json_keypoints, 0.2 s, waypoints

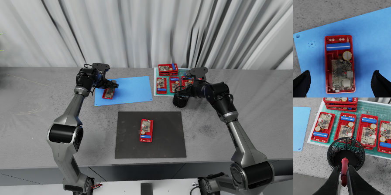R 372 -200 197, 64 14 -76, 21 -98 -1, 8. L 474 218 96, 52 -11 -85, -19 -98 0, 80. Camera -95 18 821, 56 -2 -83, -1 -100 2
{"right": {"points": [294.9, -216.6, 287.6, 368.8, -186.2, 197.1, 374.6, -213.6, 196.9]}, "left": {"points": [411.1, 230.3, 197.5, 464.2, 168.6, 96.1, 483.3, 266.6, 95.7]}}

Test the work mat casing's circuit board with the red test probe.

{"right": {"points": [315.4, -211.0, 240.1, 389.3, -182.2, 149.5, 393.4, -201.8, 148.8]}, "left": {"points": [410.9, 229.2, 198.2, 464.3, 168.9, 96.2, 482.4, 267.5, 96.6]}}
